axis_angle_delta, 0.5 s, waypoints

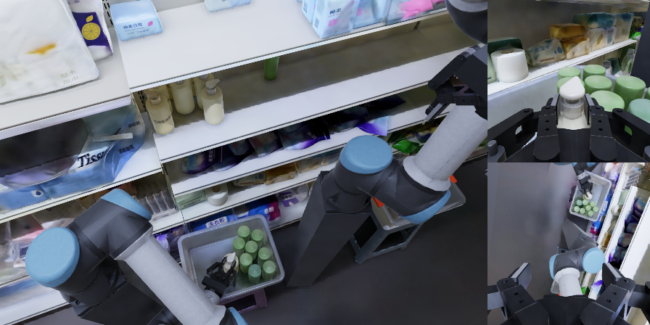R -196 -268 602, 10 -2 -99, 96 27 9, 85. L 38 0 -473, 69 -68 -26, -70 -71 0, 28. Camera -327 66 939, 49 -17 -85, -34 -94 0

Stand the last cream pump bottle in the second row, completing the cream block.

right position: 0.0 0.0 0.0; rotation: 0.77 0.62 -0.16 0.1
left position: -0.4 -0.5 11.5; rotation: 0.00 0.00 1.00 33.4; gripper: 0.0
